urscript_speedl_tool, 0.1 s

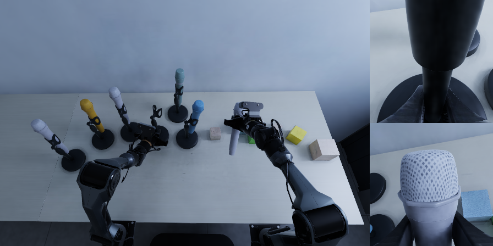R 198 738 426, -18 68 71, 97 24 2, 38. L -165 892 449, 28 53 80, 95 -1 -32, 16. Camera 967, -3 87 48, 100 3 0

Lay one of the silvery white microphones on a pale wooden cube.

speedl(in_tool([-0.011, 0.077, 0.024, -0.14, -0.14, 0.08]), a=5) # right
rq_move(255) # right
speedl(in_tool([0.001, -0.038, 0.040, 0.04, -0.01, -0.01]), a=5) # left
rq_move(255) # left
